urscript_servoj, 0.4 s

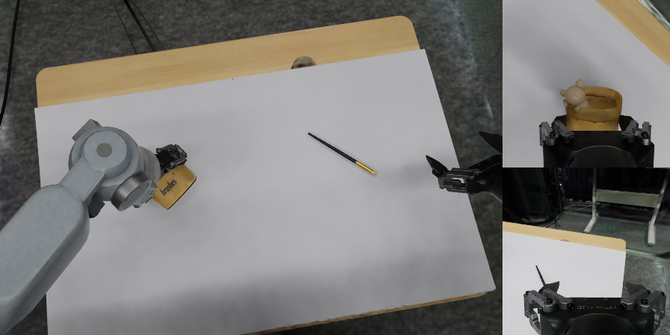R joints -97 59 40 105 22 -23 -19, 420 -339 149, 78 22 -59, 26 -96 -2, 102. L joints 42 -48 21 -92 -129 12 -63, 465 152 83, 24 -17 -96, 54 -79 28, 79. Camera 97 63 1137, 32 -6 -94, -17 -99 0
servoj([-1.6865, 1.0221, 0.6929, 1.8336, 0.3765, -0.3937, -0.3311]) # right
rq_move(0) # right
servoj([0.7244, -0.8429, 0.3746, -1.6129, -2.2579, 0.2056, -1.1029]) # left
rq_move(58) # left

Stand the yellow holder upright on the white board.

servoj([0.7997, -0.8120, 0.4848, -1.7542, -1.9365, 0.1341, -0.9327]) # left
rq_move(69) # left
